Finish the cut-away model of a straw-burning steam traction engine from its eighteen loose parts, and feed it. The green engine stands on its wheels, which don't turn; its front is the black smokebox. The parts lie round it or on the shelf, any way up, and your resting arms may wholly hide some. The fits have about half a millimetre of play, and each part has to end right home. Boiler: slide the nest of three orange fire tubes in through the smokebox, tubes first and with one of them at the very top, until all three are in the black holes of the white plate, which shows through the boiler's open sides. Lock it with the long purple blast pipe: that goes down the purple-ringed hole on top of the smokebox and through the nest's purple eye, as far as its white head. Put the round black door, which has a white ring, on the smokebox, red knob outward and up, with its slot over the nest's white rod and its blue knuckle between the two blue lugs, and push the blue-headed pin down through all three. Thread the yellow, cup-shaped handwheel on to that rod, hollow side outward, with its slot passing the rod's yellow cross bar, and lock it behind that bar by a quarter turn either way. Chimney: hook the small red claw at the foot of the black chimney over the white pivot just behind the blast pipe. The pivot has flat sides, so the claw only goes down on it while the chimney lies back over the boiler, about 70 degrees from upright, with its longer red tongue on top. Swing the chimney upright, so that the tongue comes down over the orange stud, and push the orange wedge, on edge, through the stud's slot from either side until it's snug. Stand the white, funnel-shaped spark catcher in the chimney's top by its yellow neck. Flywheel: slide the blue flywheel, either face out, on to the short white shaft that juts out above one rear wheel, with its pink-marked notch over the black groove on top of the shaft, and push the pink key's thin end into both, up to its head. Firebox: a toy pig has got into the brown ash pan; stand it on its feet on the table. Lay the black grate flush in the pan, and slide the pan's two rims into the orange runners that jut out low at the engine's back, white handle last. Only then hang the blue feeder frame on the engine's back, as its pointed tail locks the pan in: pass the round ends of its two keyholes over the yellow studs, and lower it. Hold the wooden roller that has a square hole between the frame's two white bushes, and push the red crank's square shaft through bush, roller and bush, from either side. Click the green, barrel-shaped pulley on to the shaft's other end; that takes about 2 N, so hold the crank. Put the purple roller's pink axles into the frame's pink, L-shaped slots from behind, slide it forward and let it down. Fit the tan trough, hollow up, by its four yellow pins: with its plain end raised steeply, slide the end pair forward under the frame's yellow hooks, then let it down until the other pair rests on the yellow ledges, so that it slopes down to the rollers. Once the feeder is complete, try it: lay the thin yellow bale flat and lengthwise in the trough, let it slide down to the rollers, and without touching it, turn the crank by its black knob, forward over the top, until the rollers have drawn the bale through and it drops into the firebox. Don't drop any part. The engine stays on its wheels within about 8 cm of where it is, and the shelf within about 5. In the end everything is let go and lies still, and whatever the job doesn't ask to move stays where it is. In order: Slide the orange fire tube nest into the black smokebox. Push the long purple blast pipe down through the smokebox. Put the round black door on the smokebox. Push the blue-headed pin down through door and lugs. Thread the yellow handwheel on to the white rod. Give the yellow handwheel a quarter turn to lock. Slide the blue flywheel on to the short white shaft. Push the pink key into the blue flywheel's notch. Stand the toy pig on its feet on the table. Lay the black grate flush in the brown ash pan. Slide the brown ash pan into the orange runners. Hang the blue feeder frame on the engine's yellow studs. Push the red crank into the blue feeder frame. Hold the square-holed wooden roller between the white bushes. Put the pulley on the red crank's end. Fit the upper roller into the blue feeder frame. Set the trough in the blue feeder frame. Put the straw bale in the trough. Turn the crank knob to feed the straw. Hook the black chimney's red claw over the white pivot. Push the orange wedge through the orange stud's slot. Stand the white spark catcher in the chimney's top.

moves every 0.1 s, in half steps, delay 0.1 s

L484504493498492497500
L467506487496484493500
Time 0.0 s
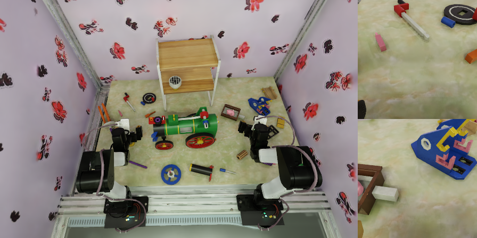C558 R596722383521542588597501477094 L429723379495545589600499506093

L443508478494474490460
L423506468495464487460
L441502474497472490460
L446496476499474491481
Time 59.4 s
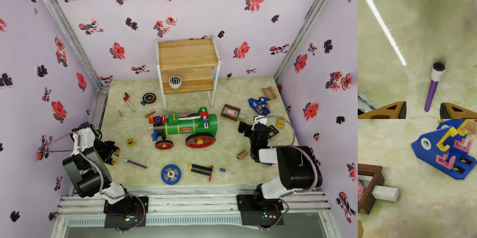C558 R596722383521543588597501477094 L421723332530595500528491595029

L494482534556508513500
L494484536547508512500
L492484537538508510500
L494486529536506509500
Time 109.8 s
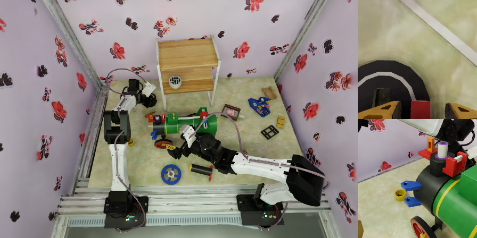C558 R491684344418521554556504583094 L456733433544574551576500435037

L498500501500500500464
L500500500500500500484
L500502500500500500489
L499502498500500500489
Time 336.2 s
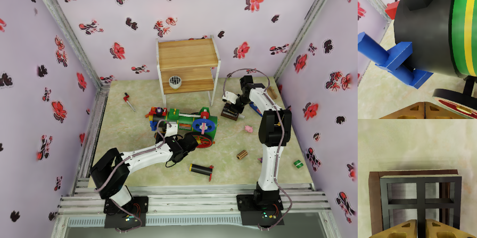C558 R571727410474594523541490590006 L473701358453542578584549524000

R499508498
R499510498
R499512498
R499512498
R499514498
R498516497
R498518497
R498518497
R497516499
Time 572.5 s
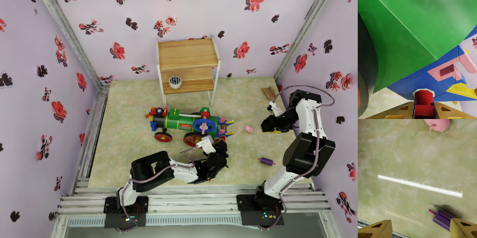C558 R604703358470595499595530513046 L547708353537520591564424490014

R591546430480468463500
R591544437483470464500
R593540438485470462500
R597536440487470461500
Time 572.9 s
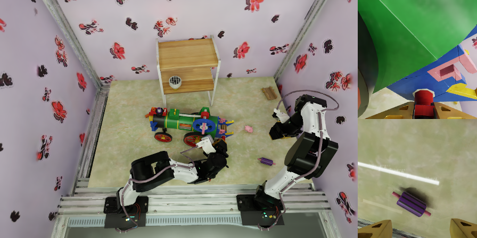C558 R616709352484598492596517522046 L547708353537520591564424490014

R594530442488470460500
R597526443487470459500
R593520445490470459500
R588516448491474461500
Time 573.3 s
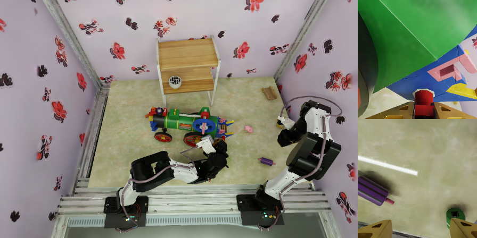C558 R629714346500599489595504532046 L547708353537520591564424490014

R570510454490478467500
R553508452489482474500
R541508451486484480500
R531510447486488485500
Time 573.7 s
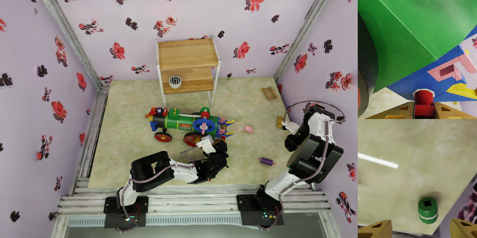C558 R637717343511599489592494539046 L547708353537520591564424490014

R526508450486490488500
R521506453487490489500
R519504454487492489500
R518504455488492488500
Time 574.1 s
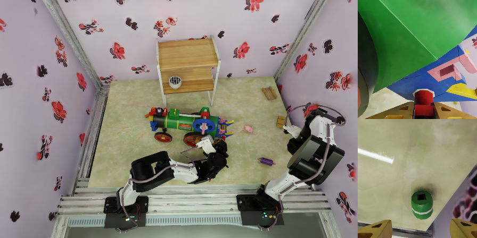C558 R640718340513598487590493542046 L547708353537520591564424490014

R517504453487494489500
R516502456487494489500
R513500460488494491500
R509500464489496493500
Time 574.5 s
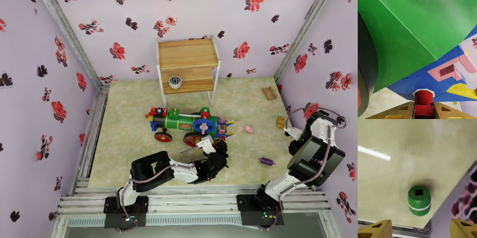C558 R641719338515598486590492544046 L547708353537520591564424490014

R506498466489496493500
R506498466489498493500
R504498467489498493500
R504498467489498493500
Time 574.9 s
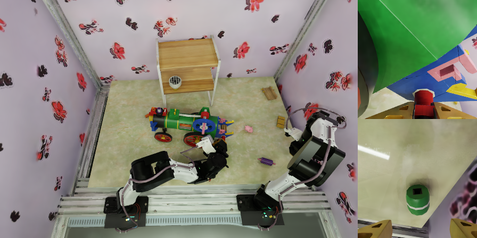C558 R642719337516598486589492544046 L547708353537520591564424490014

R504498472491498493500
R504498479494498497500
R502500487
R500500496
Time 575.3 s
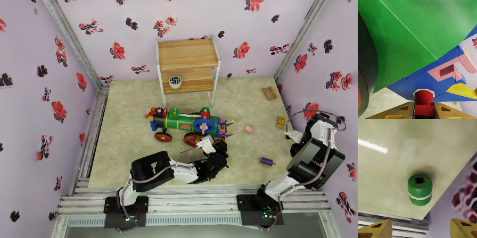C558 R643719334519597483589490545046 L547708353537520591564424490014

R496502498
R496502500
R496502500
hold
R496502500
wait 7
L502502499500500500514
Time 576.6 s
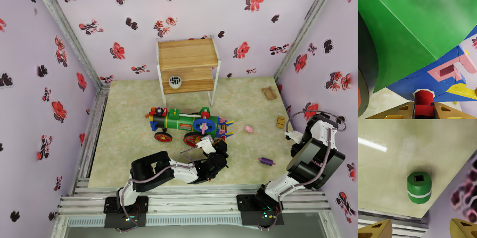C558 R643719334519597483588491546046 L547708353537519591564424490014

L504502495500500500508
L508504493
L516508491498506501500
L514510496497508502500
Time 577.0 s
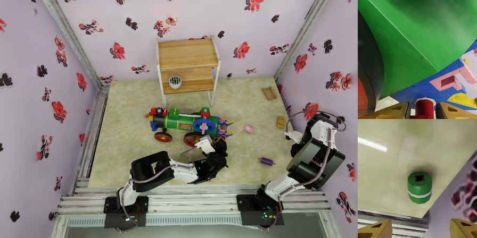C558 R643719334519597482588491546046 L545706354533517593563423492022

L512510500497508502500
L512510500495510503500
L514510496495510503500
L514512496495510503500
L514510496495510503500
L514510496495510503500
L514510496495510503500
L514510496495510503500
L514510496497510502500
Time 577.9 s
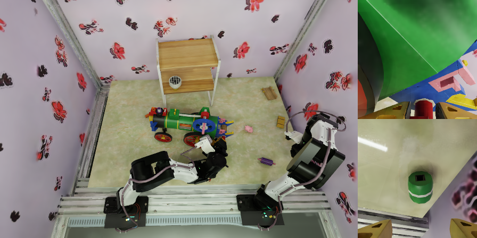C558 R642719333519597482588491546046 L545706354533517593563423492022

L512510497497508502500
L510508497497506502500
L507506496
L505502497
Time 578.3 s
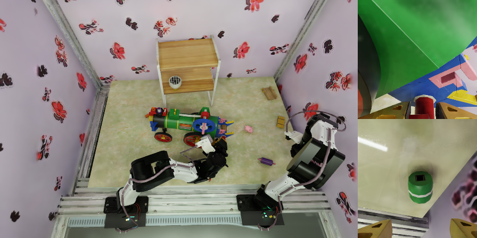C558 R642719333519597482588491546046 L547708353536519591564424491022

hold
L502496499
L503496501
L503496501
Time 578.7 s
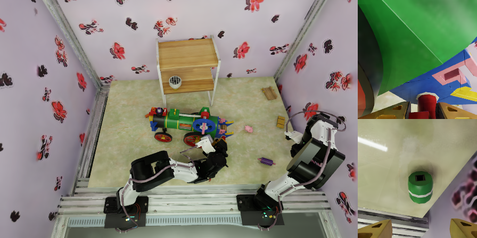C558 R642719333519597482588491546046 L547708353536520591564424491022

L503496501
L503496501
hold
hold
hold
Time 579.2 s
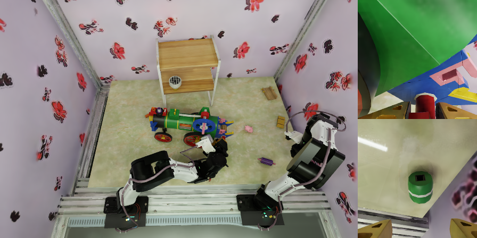C558 R642719333519597482588491546046 L547708353536520591564424491022

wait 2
R507516500498498504493
R513534499496498509493
R515554494494498513500
R518560492495498512500
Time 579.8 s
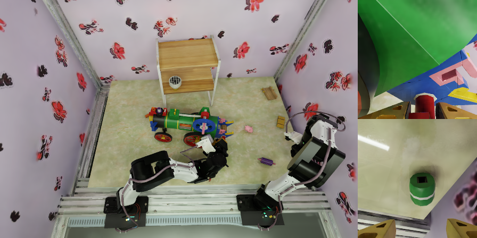C558 R643721333516597480589495546040 L547708353536520591564424491022

R519554493498498508500
R518534503
R517518509504496500500
R513510511506496499500
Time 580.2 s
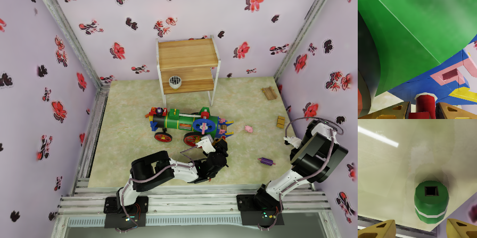C558 R644728330511596475589502546040 L547708353536520591564424491022

R511508510506498499500
R510506508
R510506508
R509506507
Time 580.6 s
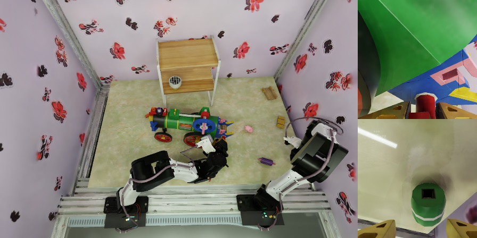C558 R644728331512597477589501546040 L547708353536520591564424491022

R508514502
R506522499
R504526495
R503518498
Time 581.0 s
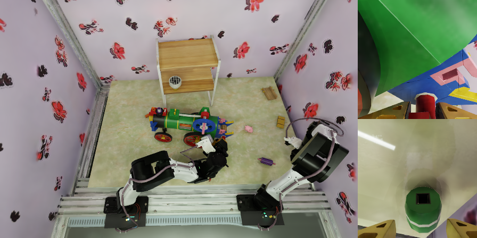C558 R645731330511597478588500547040 L547708353536520591564424491022

R504514500
R507512500
R505516497
R504518495
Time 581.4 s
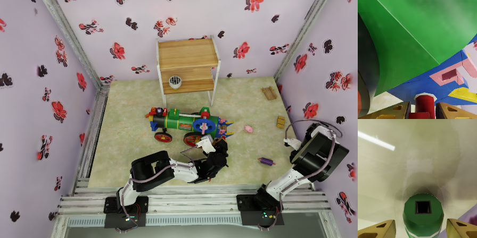C558 R646733330512597478588500547040 L547708353536520591564423491022

R503516498
R503510501
R503506501
hold
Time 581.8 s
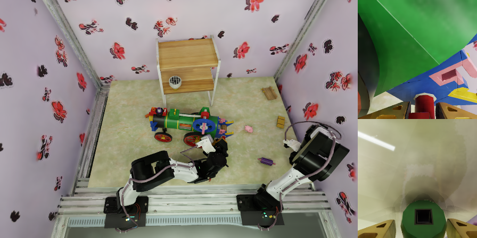C558 R646735330512597478588500547040 L547708353536520591564423491022

hold
R500500500497500499461
R500500500497500499461
R499500498497500499470
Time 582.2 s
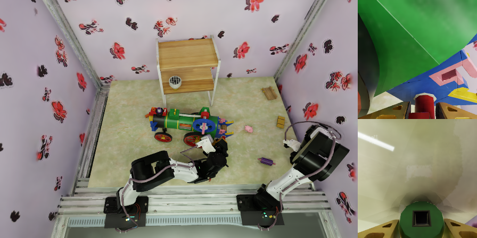C558 R646735330512597478588500547032 L547708353536520591564423491022

R499500498497500499470
R499500498497500499470
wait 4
R479480496499504510490
R458460495499508519490
R444448519507514524490
R444438551518518519490
R444436575527522514490
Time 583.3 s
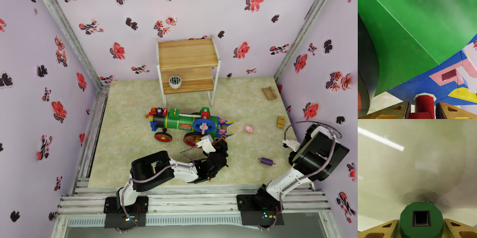C558 R641732331503597477590507544032 L547708353536520591564423491022

R434444576528524516490
R425450570526526520490
R425452565523526519490
R423450566521526520490
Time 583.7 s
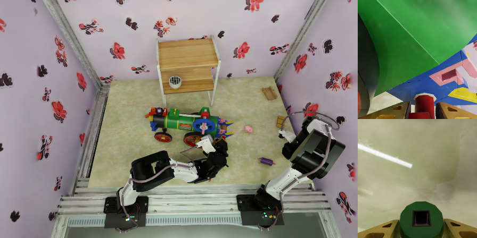C558 R633730340495599485592510538032 L547708353536520591564423491022

R420450568519526521490
R420452566518526522490
R416454563514526524490
R415458561510524524490
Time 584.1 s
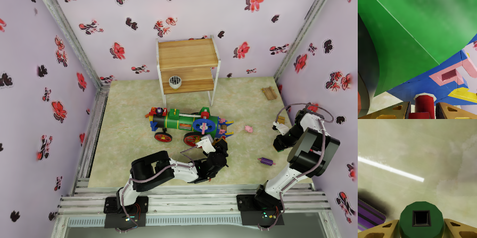C558 R621726350485599492594516530032 L547708353536520591564423491022

R417460560508524525490
R414464560505522527490
R412466556502524527490
R414464555502522527490
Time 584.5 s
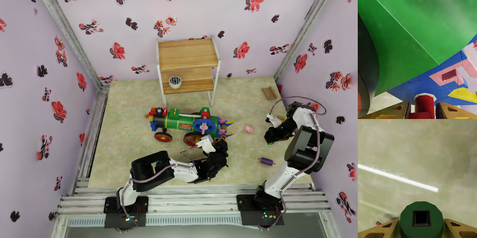C558 R609723358476597495594525523032 L547708353536520591564423491022

R413462553500522528490
R411460554498522529490
R413462553496520528490
R410460553494520529490
